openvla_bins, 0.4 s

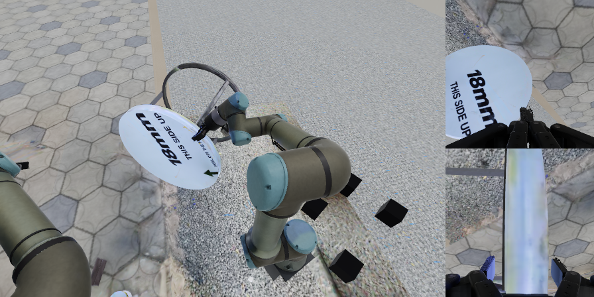R -123 -69 1064, -62 36 70, -34 68 -65, 71. L -658 56 736, 21 -9 97, -96 -22 19, 1. Camera 1321, 0 -63 -77

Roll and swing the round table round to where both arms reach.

126 126 128 128 128 128 206 128 128 128 128 128 128 1
